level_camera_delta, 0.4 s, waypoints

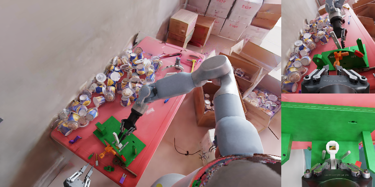R -115 823 302, -52 48 -71, 81 -1 -59, 12. L -209 709 159, 22 51 83, 78 43 -46, 19. Camera 906, 0 80 60, 100 0 0

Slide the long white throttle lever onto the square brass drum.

R508501506499504501488 L500500500500500500501
